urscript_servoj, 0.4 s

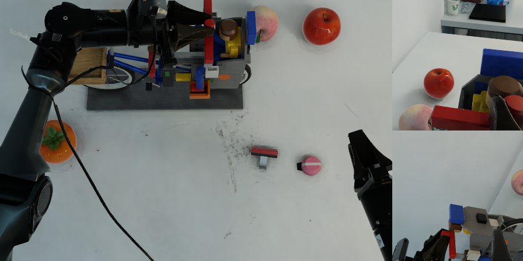R joints 0 61 -21 -27 -31 95, 331 -248 244, 96 24 -14, -7 -29 -95, 31. L joints -10 139 -135 -76 67 83, 527 -12 251, 20 -95 -24, -98 -21 1, 17. Camera 96 -8 934, 34 1 -94, 2 -100 0
servoj([-0.0080, 1.0675, -0.3721, -0.4791, -0.5477, 1.6542]) # right
rq_move(175) # right
servoj([-0.1823, 2.4330, -2.3601, -1.3278, 1.1752, 1.4491]) # left
rq_move(211) # left

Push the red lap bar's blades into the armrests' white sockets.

rq_move(176) # right
servoj([-0.1912, 2.4341, -2.3326, -1.3684, 1.1612, 1.4914]) # left
rq_move(246) # left
